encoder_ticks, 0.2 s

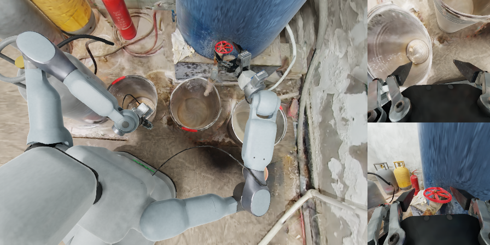R joints 3 40 -24 77 66 -17 -38, 698 -117 674, 56 82 -14, 83 -56 0, 89. L joints 136 58 -86 -134 -159 -1 -72, 298 107 370, 24 10 -96, -24 -96 -16, 101. Camera 225 -186 1325, 16 9 -98, 49 -87 0
2083,2504,1775,2919,2801,1853,1619,89,3592,2713,1064,519,235,2040,1232,101

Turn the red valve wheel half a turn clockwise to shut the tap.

2141,2572,1741,2741,2758,1899,1421,90,3592,2713,1064,519,235,2040,1232,101
